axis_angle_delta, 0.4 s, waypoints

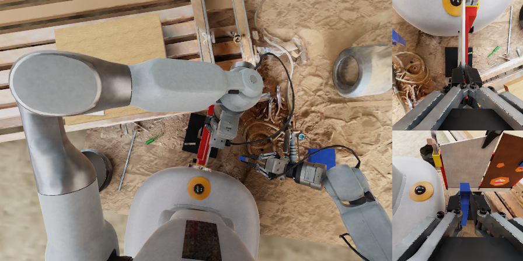R 249 -127 436, 9 82 -57, 99 -11 0, 14. L 307 -14 446, -32 9 -94, 11 99 6, 4. Camera 258 37 1233, 8 1 -100, 13 -99 0

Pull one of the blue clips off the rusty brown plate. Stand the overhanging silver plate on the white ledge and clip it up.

right position: -0.5 7.5 9.3; rotation: 1.00 -0.09 -0.02 20.8; gripper: 0.0
left position: -0.2 0.2 -0.2; rotation: 0.81 0.55 -0.18 0.4; gripper: 0.0
